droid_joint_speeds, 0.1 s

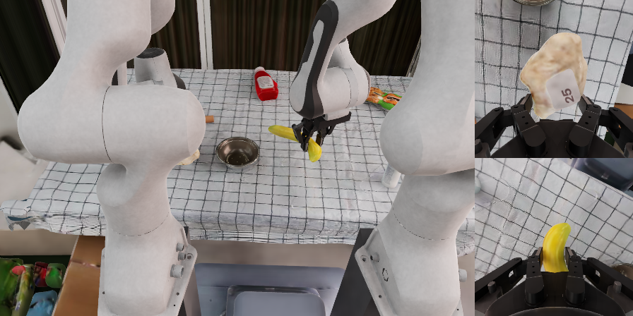R joints 15 33 0 -144 -6 178 133, 419 -126 117, 2 0 -100, -40 92 -1, 36. L joints 2 40 -1 -142 -22 182 63, 411 291 76, -1 0 -100, -100 -9 1, 73. Camera -447 65 903, 71 2 -70, 2 -100 0

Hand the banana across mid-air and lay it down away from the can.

[-0.18, -0.08, 0.08, 0.13, 0.00, -0.20, -0.31, 1.00, -0.43, 0.01, 0.12, 0.15, 0.02, -0.16, -0.19, 0.62]
